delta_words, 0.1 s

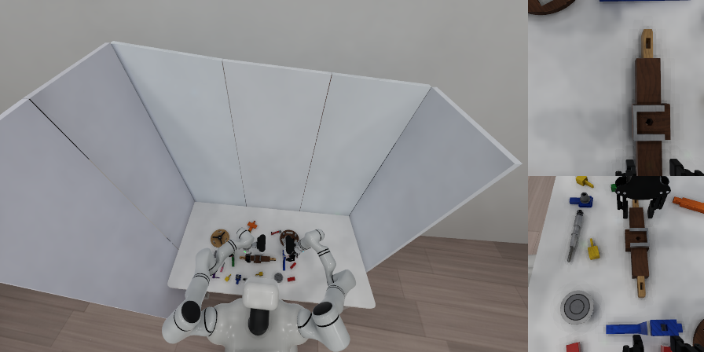R 121 1243 398, -34 94 2, 4 -1 100, 38. L -116 1295 410, 1 100 0, -6 0 -100, 44. Camera 1334, -1 77 63, 100 2 0

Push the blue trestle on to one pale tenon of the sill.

R left 3 down 8 near 1 tipaway 0 close 1 L left 1 down 8 near 1 tipaway 0 close 1
